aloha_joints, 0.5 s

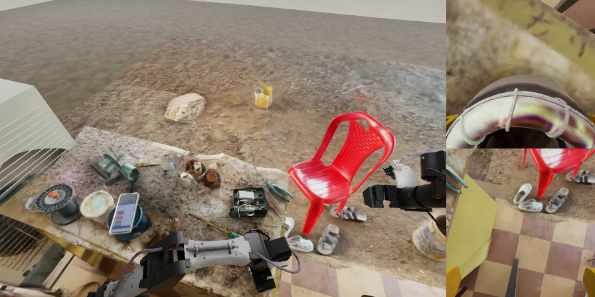R joints -13 77 98 -84 -5 -12, 276 -448 302, 47 -1 -88, 0 -100 1, 94. L joints -74 136 113 -54 0 0, 139 -92 18, 6 -20 -98, -96 -27 0, 93. Camera -76 48 851, 70 2 -71, 5 -100 2
[-1.300, 2.379, 1.968, -0.947, 0.007, -0.001, 0.99, -0.233, 1.349, 1.714, -1.460, -0.096, -0.201, 1.00]

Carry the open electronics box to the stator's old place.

[-1.294, 2.364, 2.216, -1.200, 0.004, -0.004, 1.00, -0.184, 1.334, 1.555, -1.312, -0.227, -0.317, 1.00]
